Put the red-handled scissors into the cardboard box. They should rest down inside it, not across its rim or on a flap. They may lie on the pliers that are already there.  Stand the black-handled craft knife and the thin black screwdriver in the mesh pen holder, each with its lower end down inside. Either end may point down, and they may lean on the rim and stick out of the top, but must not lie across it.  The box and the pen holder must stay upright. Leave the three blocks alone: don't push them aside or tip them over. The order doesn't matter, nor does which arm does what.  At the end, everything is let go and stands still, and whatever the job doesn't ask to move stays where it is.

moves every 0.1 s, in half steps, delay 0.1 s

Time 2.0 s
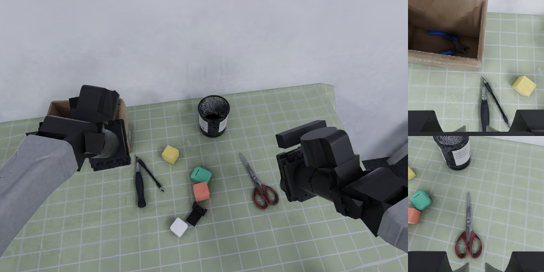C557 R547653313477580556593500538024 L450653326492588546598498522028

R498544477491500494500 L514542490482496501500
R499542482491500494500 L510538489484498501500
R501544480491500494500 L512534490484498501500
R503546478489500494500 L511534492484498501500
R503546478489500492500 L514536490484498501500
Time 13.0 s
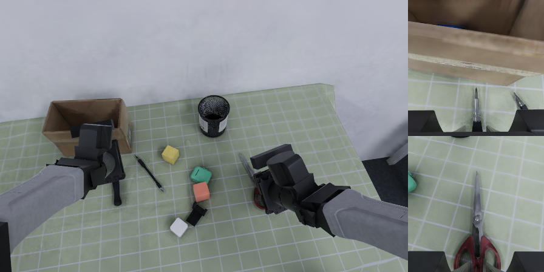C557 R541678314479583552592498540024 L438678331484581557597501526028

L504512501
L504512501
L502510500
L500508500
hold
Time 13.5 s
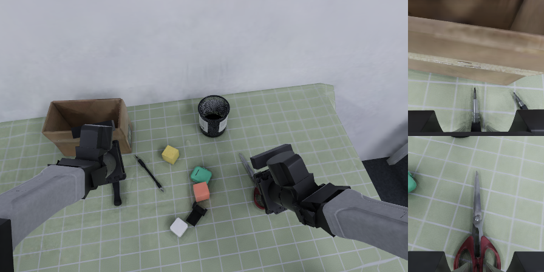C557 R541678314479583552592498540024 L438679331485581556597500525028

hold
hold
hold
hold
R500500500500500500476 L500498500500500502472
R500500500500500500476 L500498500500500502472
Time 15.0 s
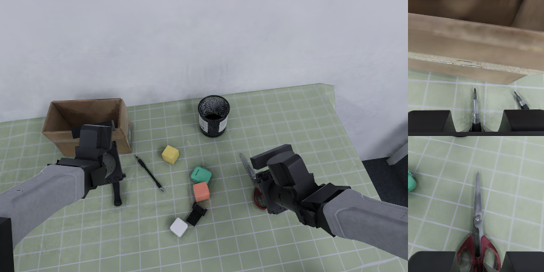C557 R542678313480584551592498540013 L438679330486582555597501524014

R495432507 L501384506
R492442513505500505490 L501400508508498499490
R492458511506500503490 L499430504506498499490
R495478507 L499464494
R497484506 L498482489
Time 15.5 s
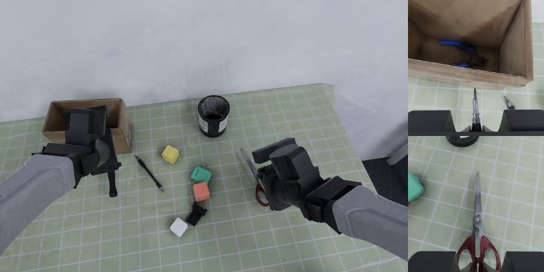C557 R542672313480584551592498540013 L438667332486581556597500524014

R494482509 L499480496
R494480513505500505490 L498478500
R492480513505500505490 L499476504
R492482513505500505490 L501476506506500499490
R494488509 L501478508506500499490
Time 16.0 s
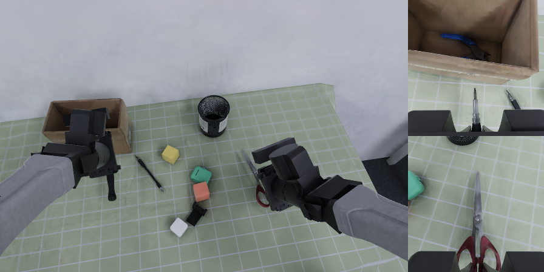C557 R541671313480584551592498540013 L438667330486583554597501524014

R499496504 L501484508
L499494504
hold
L500504498
L500506498
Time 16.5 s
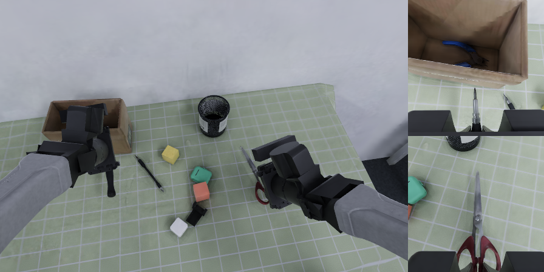C557 R541670314479583552592498540013 L438664331486581556597500524014

L500506498
L500504498
L500504498
L500504498
L500504498
L500504498
R500502498500502500490 L500496498
R498500498 L500490500
R498500498500504500490 L508464499502502500490
R499502496500506500490 L516440503506502499490
R499502496500508500490 L533418507512506498490
R501502496500508498490 L549406510518508499490
R503502496500508498490 L550424506516508499490
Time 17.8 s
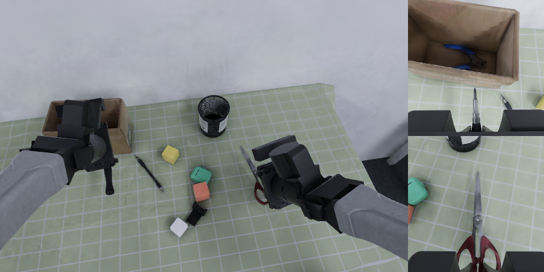C557 R540669314478583552592499539013 L440658331486580558597499524014

R505502497500508498490 L556438503516508499490
R505504497500508498490 L559446501514508498490
R503504494501506496490 L564444502516508499490
R503504494498506498490 L574436506522510499490
R503506492498506498490 L576430508527510498490
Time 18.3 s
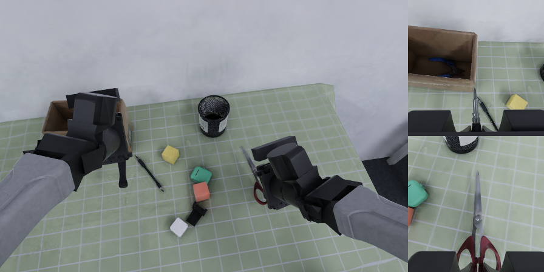C557 R540669314480582553593499537013 L452647332492575566599496516014

R505506493498506498490 L575426512529510496490
R505506493498506498490 L554438517525506498490
R504506490498506498490 L555438525527506496490
R504506490496506497490 L560436532531508497490
R504506490496506497490 L568434531533510495490
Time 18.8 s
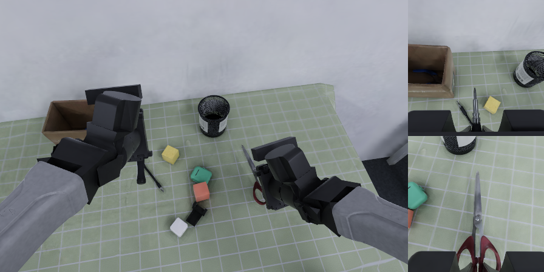C557 R539669313481582554594499534013 L464639332498567574599494508014

R504508488496508497490 L579430541539514494490
R504506488496508497490 L579428551544516493490
R504508488497508495490 L565434553539514494490
R506508489497508495490 L563444563541516496490
R506508487497510495490 L563456573543518497490
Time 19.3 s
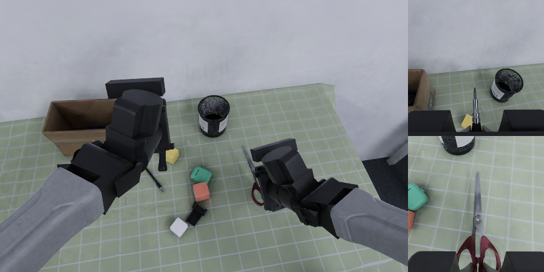C557 R538669313483582555595499531013 L477630337507552585599490498014

R508506489496508497490 L558470568537516498490
R506506489496508497490 L563478573539518498490
R506506489496510497490 L569478574541522498490
R506506489497508495490 L565478565537522498490
R506506487497508495490 L570478568539524498490
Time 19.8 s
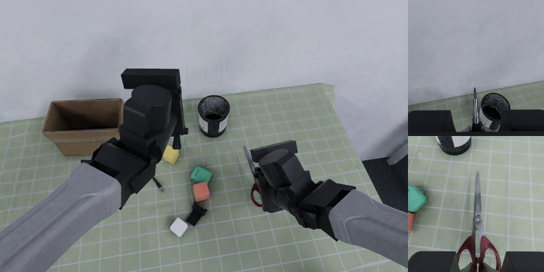C557 R538669312485582556596500527013 L485626348514534593599489489014

R506506489497508495490 L574474572543524497490
R506506491496508497490 L567472565539522496490
R506506491496508497490 L568476568539522496490
R506504491496510497490 L568478571541524496490
R506504489497508495490 L559478562537520498490
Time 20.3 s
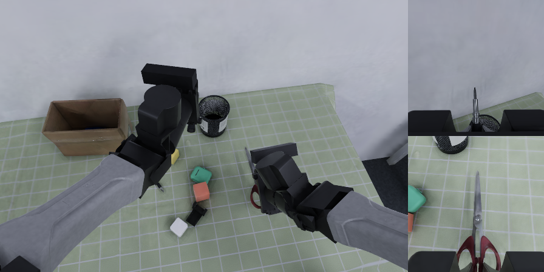C557 R537669311487582556597500523013 L495626361526515595596491475014

R504504488497508495490 L553492563537520498490
R504504490497508495490 L547500560535518499490
R503502492498508498490 L545500562535516497490
R505502497498506498490 L532500543524512500490
R505502497498506498490 L523500536522510499490
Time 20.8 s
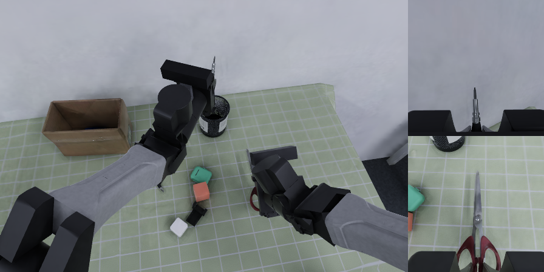C557 R537669309489582556598500519013 L505627372536499593593494464014

R505502497499506496490 L519494533520510499490
R505502497499504496490 L521494536523508498490
R503502496 L519506531518508501490
R502500498498504498490 L518516525514506502490
R498500500 L517518521512506502490
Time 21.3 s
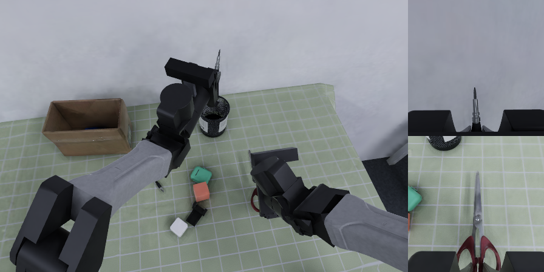C557 R538670309492583556599498517013 L508626377539490591592496460014

L515516521512506502490
L513512522512506502490
L511512522510506502490
R500504498 L507512517508504501490
L506512511508504501490
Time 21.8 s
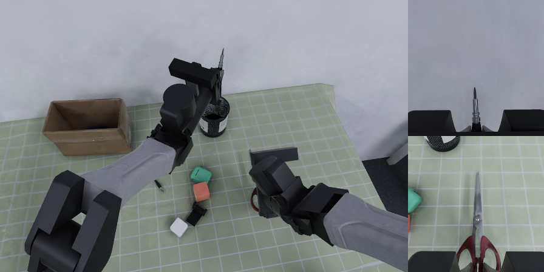C557 R537669309493583556599498516013 L510627380542486590591498458014

L507514507506502503490
L507514507506502503490
L507516507
L507516507
L505516505
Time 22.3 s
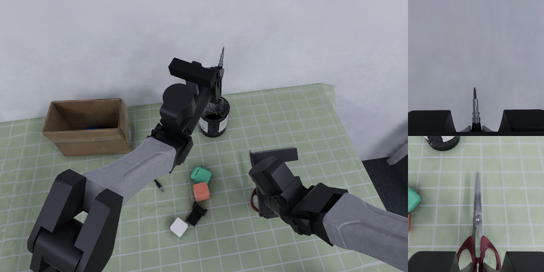C557 R537670309493583556599498516013 L510627381542484589590499457014

L504512503
hold
L500492500
L500490500
L500494500
